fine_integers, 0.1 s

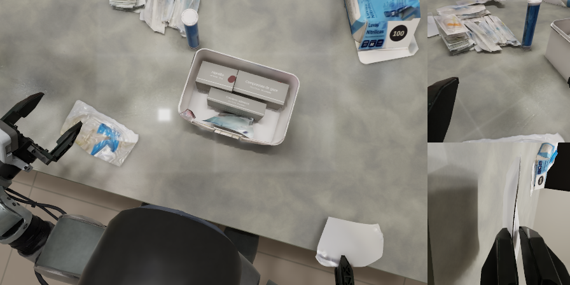R 53 -305 68, 90 20 -38, 37 8 92, 6. L 158 289 172, 91 -32 -25, -32 -95 3, 82. Camera 157 4 695, 7 2 -100, 31 -95 0
5298,-30491,6781,13443,16846,11276,593,15755,28853,17216,22996,-3484,17625,8174

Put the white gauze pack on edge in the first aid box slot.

6380,-30056,6958,13439,16767,11390,0,15753,28830,17240,22985,-3501,17630,8180
